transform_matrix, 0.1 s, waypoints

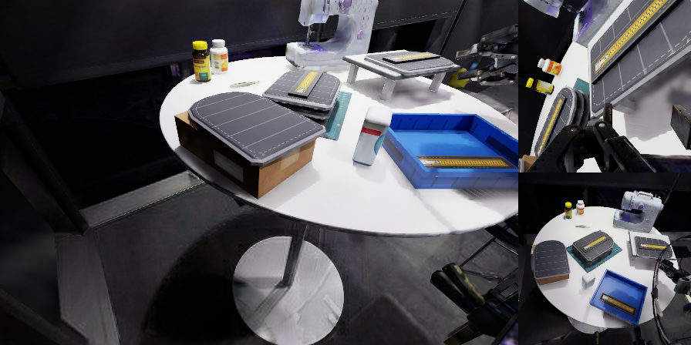R 556 -250 111, 87 28 -41, -18 -59 -79, 58. Camera 289 508 273, 64 -44 -63, -54 -84 4
matrix: 0.465 -0.180 0.867 0.556 -0.757 -0.588 0.284 -0.250 0.458 -0.789 -0.410 0.111; gripper: 0.058

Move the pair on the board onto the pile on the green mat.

matrix: 0.244 -0.293 0.925 0.562 -0.926 -0.353 0.132 -0.252 0.288 -0.889 -0.357 0.102
